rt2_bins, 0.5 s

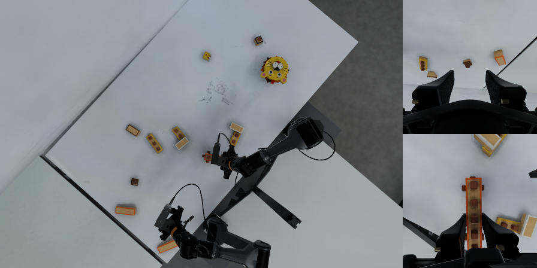R 172 39 68, 25 13 -96, 52 -86 2, 31. L 213 366 168, 56 10 -82, -18 98 -1, 54. Camera 284 52 1340, 3 -3 -100, -75 -66 0

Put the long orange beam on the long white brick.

0 129 128 121 128 128 128 255 128 128 128 128 128 128 116
